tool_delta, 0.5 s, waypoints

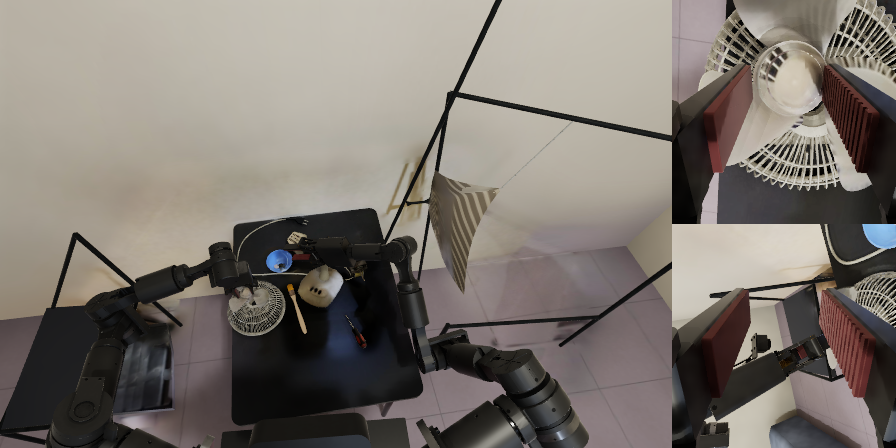R -144 963 643, -83 46 31, 43 89 -18, 43. L -322 1130 588, -5 98 17, 96 0 28, 43. Camera 1234, 0 79 62, 100 0 0

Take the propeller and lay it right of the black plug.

R502499498500500500502 L553546415494489475494
